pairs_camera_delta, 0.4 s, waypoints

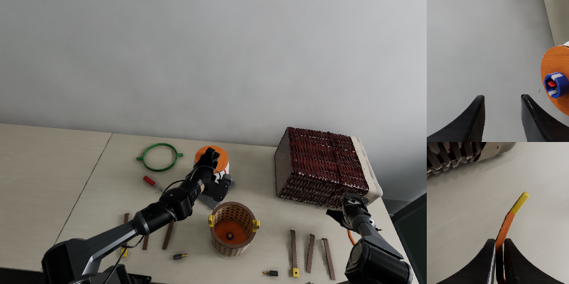R 533 323 890, 41 47 78, 79 26 -56, 7. L 3 58 728, 42 -42 81, -26 79 55, 32. Camera 962, 3 -66 -75

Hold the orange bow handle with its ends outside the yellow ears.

R: position x=-59 y=-13 z=-31 rotation rx=-14.2 ry=-12.8 rz=-32.0 grip=-7 | L: position x=-1 y=+0 z=+0 rotation rx=-0.2 ry=+0.2 rz=-0.2 grip=-1
